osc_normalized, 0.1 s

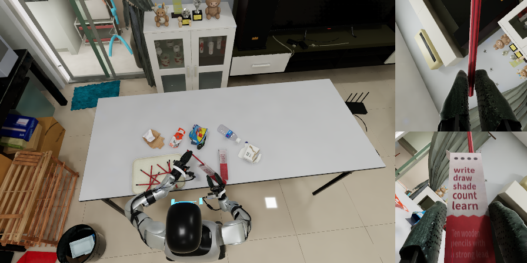R 306 -100 115, 77 40 51, -6 -74 67, 42. L 374 16 256, 82 -56 13, 48 53 -70, 5. Camera -101 -13 1185, 54 -2 -84, -3 -100 0

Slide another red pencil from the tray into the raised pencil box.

[0.000, 0.000, 0.000, 0.000, 0.000, 0.000, 1.00, -0.028, -0.054, -0.066, 0.000, 0.000, 0.000, 0.97]
